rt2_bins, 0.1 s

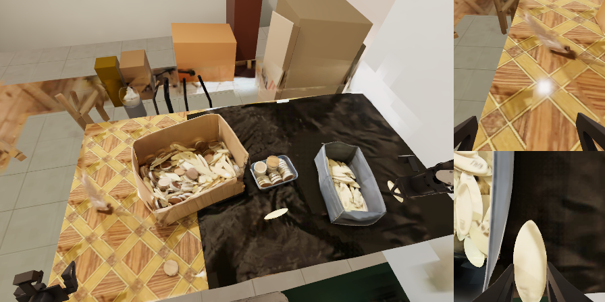R 390 -617 158, 23 -1 -97, -7 -100 -1, 29. L 355 536 113, 88 9 -47, 9 -100 -1, 89. Base. Head -11 55. Camera 168 47 887, 56 -11 -82, -18 -98 1

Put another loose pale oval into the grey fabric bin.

0 132 136 132 128 127 126 255 128 128 128 128 128 128 3 128 128 128 128 128
